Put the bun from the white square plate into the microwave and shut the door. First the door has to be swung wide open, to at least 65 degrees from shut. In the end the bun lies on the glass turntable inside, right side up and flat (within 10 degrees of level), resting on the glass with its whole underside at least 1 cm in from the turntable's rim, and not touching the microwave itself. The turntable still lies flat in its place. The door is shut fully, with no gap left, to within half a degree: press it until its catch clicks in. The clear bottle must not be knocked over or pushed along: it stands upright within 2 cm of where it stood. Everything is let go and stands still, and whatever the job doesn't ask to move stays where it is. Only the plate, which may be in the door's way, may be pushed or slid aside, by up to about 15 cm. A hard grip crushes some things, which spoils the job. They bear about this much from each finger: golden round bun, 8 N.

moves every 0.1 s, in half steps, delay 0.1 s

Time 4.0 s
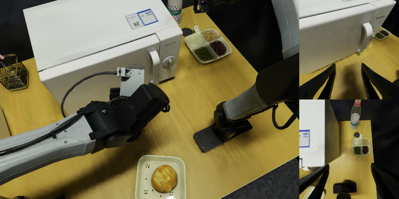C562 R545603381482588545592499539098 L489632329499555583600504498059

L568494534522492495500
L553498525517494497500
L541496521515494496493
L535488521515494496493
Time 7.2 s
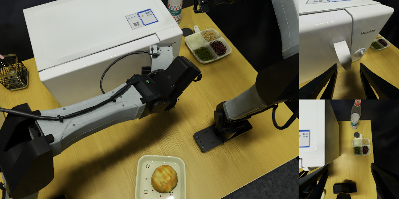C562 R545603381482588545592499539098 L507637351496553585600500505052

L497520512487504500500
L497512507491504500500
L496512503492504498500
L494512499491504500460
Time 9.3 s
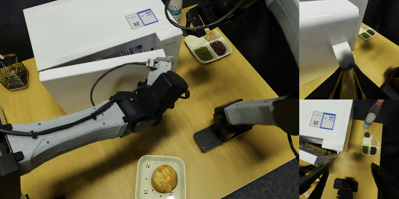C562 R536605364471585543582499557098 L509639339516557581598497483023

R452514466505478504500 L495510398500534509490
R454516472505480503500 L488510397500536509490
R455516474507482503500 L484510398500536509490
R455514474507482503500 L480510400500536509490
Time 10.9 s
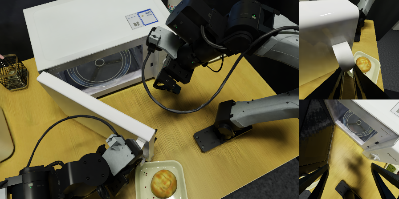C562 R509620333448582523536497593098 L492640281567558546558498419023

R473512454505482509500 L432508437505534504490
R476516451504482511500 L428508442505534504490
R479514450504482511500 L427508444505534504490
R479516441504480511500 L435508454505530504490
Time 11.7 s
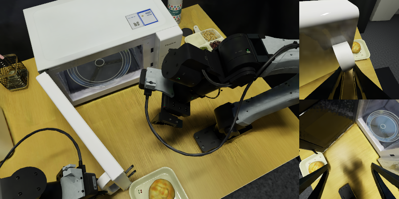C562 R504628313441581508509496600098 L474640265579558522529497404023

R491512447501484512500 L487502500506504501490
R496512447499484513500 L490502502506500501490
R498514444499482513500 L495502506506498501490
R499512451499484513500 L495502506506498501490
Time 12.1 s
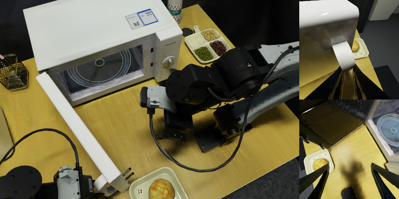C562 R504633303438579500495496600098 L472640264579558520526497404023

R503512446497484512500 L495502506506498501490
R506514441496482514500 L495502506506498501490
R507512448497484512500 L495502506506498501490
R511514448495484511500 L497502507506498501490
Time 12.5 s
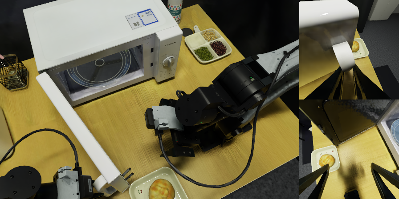C562 R507637292437577490481497598098 L472640264579557520526497403023

R513514444494482513500 L497502505
R511512452495484511500 L499502506
R517512450494484513500 L499502506
R521512446491482514500 L499502506
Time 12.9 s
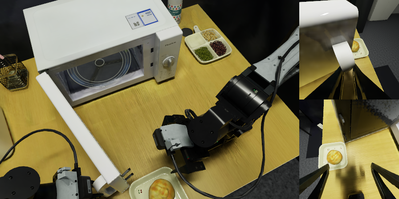C562 R511641284437575481468498595098 L471640263580557520526497403022

R519510454492484512500 L499502506
R520518457492486512500 L499502506
R517518455490486513500 L499502506
R513516462491490509500 L499502506
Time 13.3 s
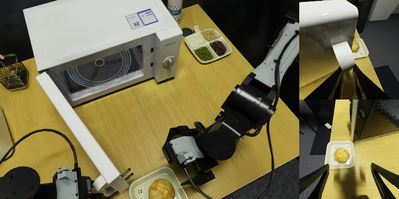C562 R516645276438573471456499590098 L471640263580557520526497403022

R504518473491494509500 L499502506
R495516478490498513500 L498502508
R495524478490496511500 L497502507
R491518481490500511500 L497502505
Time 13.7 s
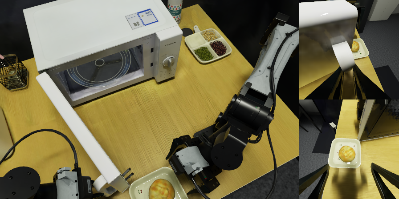C562 R519650272439571466451499587098 L472640264580557520526498403022

R485508484490502513500 L498502504
R486504487490502511500 L498502504
R486506491493502510500 L497502505
R486504491493502510500 L497502505
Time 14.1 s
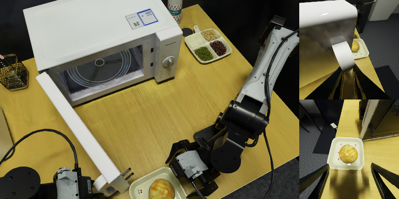C562 R519655271438569464449500586098 L472640264580557520526498403022

R486504491494502508500 L498502504
R487506494496502509500 L498502504
R487500494497502507500 L498502504
R489498495497502507500 L497502505
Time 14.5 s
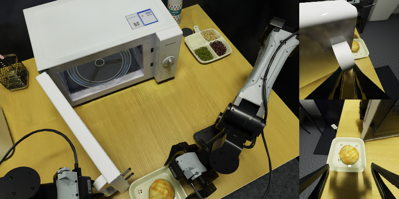C562 R518658270437567462449501586098 L472640264580557520526498403022

R490492498498502508500 L498502504
R492494498499502506500
R493494501499502506500
R493494501
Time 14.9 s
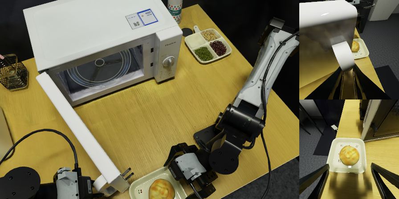C562 R518658269436566462450501586098 L472640264580557520526498403022

R493496501
R496496500
R498496499
hold
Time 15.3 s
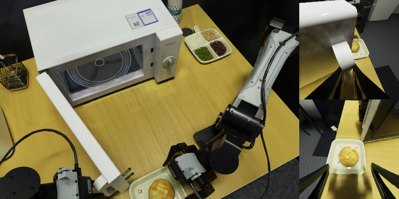C562 R517657269434565462450500587098 L472640264580557520526498403022

hold
hold
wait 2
R495506496500506500500
R489512490499510502500
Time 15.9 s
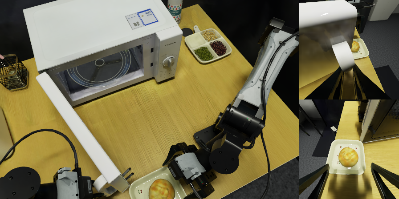C562 R517657269434565462450500587098 L472640264580557520526498403022

R476526480498520504500
R464534474495530506500
R457540473491530509500
R455536474486528511500
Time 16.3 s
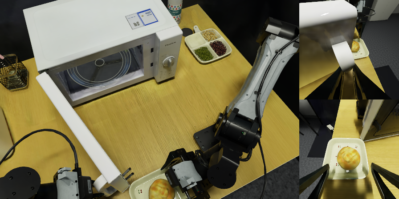C562 R514664267432567470456495590098 L472640264580557520526498403022

R461530480483520512500
R464520479481512511500
R471518482482508509500
R475520484486506507500
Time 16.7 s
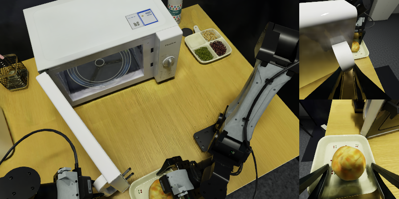C562 R511672265429566475463495593098 L472640264580557520526498403022

R480512486489504506495
R484508488491502505495
R489504495492502503495
R495502497496502500495
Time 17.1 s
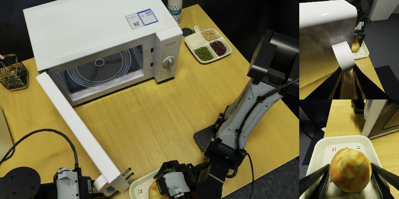C562 R508676263426562474465498594093 L472640264580557520526498403022

R497504501498500499495
R499504502499500497495
R499504502499500497495
R499506502501500498495
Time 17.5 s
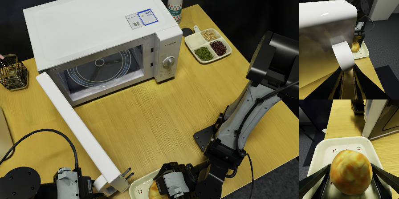C562 R508675263425561473465499594088 L472640264580557520526498403022

R500506500501500498495
R502506501501500498495
R502504501501500498495
R502502501501500498495
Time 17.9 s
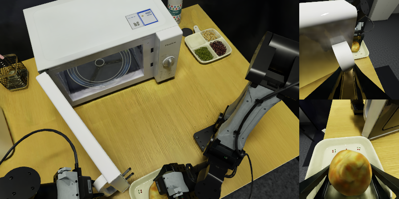C562 R507676263425561473466499594080 L472640264580557520526498403022

R502502501501500498495
hold
hold
hold
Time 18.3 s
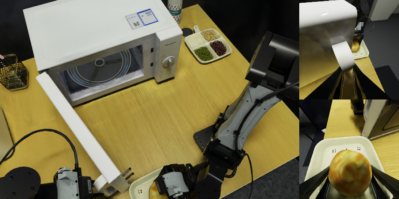C562 R507676263426561473466499594075 L472640264580557520526498403022

hold
R502500501
R500496500
R502486501
R502474501
R506454501
R507436499
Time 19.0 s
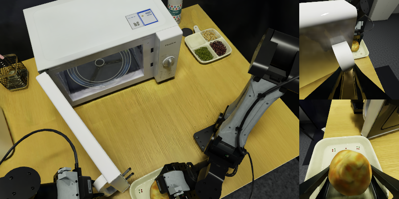C562 R508674264427563474465498594075 L472640264580557520526498403022

R513424501
R516422508
R516442512
R512460517506504501500
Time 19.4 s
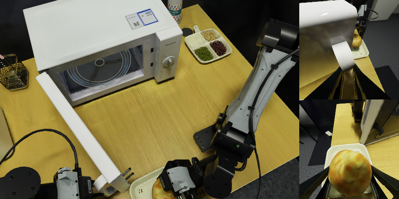C562 R510662263426561470464502593075 L472640264580557520526498403022

R506482516508504502500
R501488512505504503500
R495482502500506504500
R493478497497504505500
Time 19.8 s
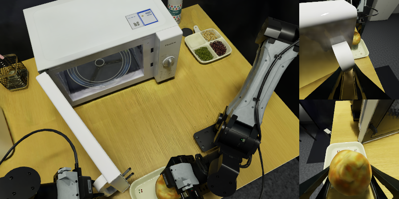C562 R512662266428564473464499593075 L472640264580557520526498403022

R490474493495504506500
R489472490494504508500
R491476491494504508500
R494484495497502507500
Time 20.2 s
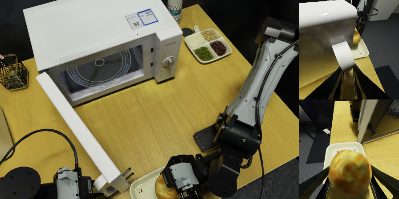C562 R512660266427564474465498594075 L472640264580557520526498403023

R495490497
R496494498
R497496496
R497496496
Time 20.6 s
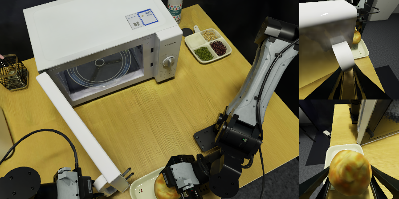C562 R511659266426562474466498594075 L472640264580557520526498403023

hold
hold
hold
hold
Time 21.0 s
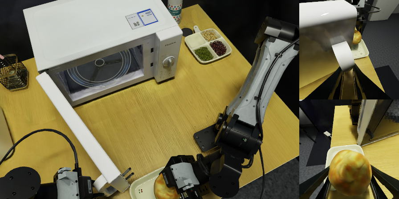C562 R511658265425561474466499594075 L472640264580557520526498403023

R500502509500502500500
R498500519500506500500
R493498539498512504500
R490502559500518504500
R484508585504526506500
R482518600508532506500
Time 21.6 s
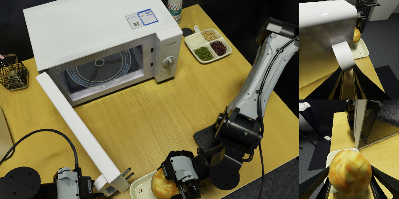C562 R509654269421556474471504596075 L472640264580557520526498403023

R488524583512526503500
R487524580512528503500
R481520584511530505500
R484520576510528502500
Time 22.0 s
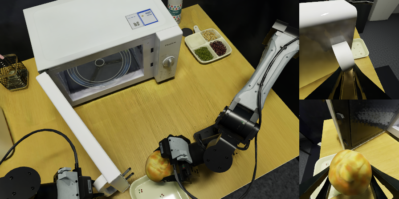C562 R505653280415551487487504599075 L472640264580557520526498403023

R478516576508532506500
R472508575507534510500
R478510561507526508500
R473508562507530510500
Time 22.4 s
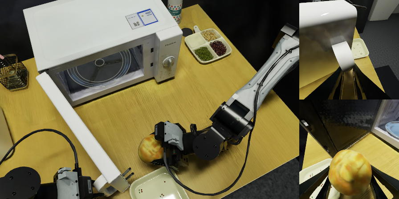C562 R500652292412547504505502600075 L472640264580557520526498403023

R469506563506532511500
R463506573507538512500
R463502575507538514500
R463496569506534516500
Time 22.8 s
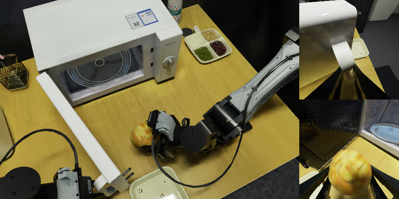C562 R495652301412543519521500598075 L472640264580557520526498403023

R464494567505534518500
R466494564505532518500
R468494564505532518500
R469490567507532519500
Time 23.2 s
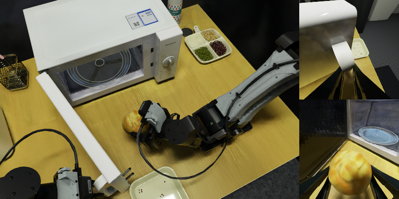C562 R488653313416536540542497591075 L472640264580557520526498403023

R470488568507532519500
R469484571507532519500
R468478573508532521500
R468474573508532521500
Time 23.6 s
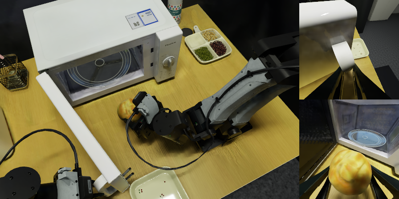C562 R484654325423530556557495582075 L472640264580557520526498403023

R473474567508528521500
R478476556507524519500
R485480546506520516500
R489486537506516511500
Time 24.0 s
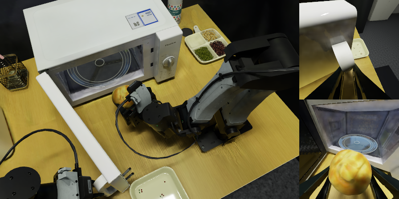C562 R480652336431522568570497572075 L472640264580557520526498403023

R494492532505514509500
R495496529504510506500
R497498525503508504500
R497498521503508504500
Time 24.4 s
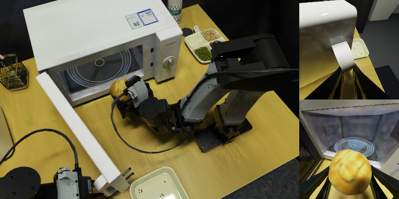C562 R478650341435517574575498566075 L472640264580557520526498403023

R496500518502508501500
R497504521502508501500
R499506517503506499500
R501510512
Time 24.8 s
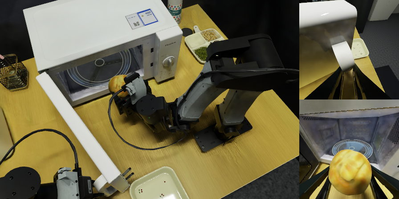C562 R477649344438515577578499563075 L472640264580557520526498403023

R502508505
R501506503
R503508504
R503508504
